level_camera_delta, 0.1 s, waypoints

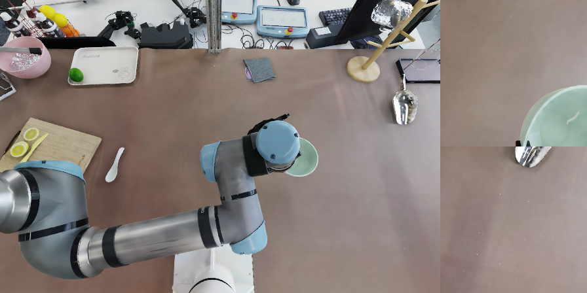R 819 538 169, 6 100 2, 96 -7 26, 88. L 192 636 175, 28 95 13, 86 -31 40, 4. Camera 795, 0 94 35, 100 0 0

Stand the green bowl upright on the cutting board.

L446444504500500500496
